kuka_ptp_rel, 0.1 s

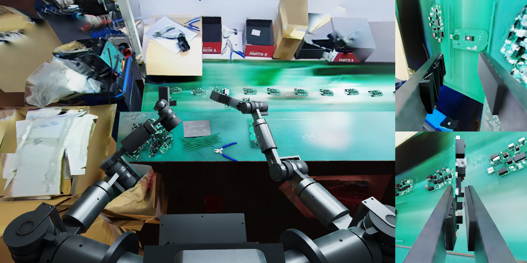R joints 149 -93 -74 -30 -5 44 17, 790 -87 76, 66 36 -66, -3 -87 -50, 7. L joints 31 90 -43 -53 -8 84 39, 720 186 125, 56 0 -83, -83 0 -56, 30. Camera 16 39 1266, 42 -1 -91, -2 -100 0

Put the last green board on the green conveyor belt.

R: PTP_REL {A1 0.09, A2 -0.38, A3 -0.21, A4 3.04, A5 -1.31, A6 -3.65, A7 -2.03}
R: GRIP(0.0)
L: GRIP(30.0)
